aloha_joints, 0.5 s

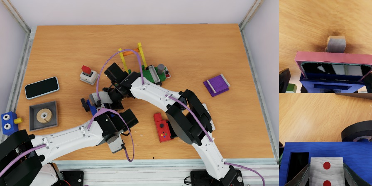R joints 46 135 104 -36 -43 -59, 277 152 56, -30 68 -67, 91 41 1, 36. L joints -56 93 51 -43 -23 100, 211 114 45, 38 14 -91, -42 91 -3, 92. Camera 0 -3 863, 40 -1 -92, -1 -100 1
[-0.983, 1.621, 0.891, -0.743, -0.404, 1.746, 0.99, 0.796, 2.353, 1.820, -0.633, -0.752, -1.024, 0.39]

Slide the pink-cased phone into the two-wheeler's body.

[-1.032, 1.545, 0.942, -0.920, -0.399, 1.685, 1.00, 0.794, 2.343, 1.810, -0.628, -0.735, -1.034, 0.34]
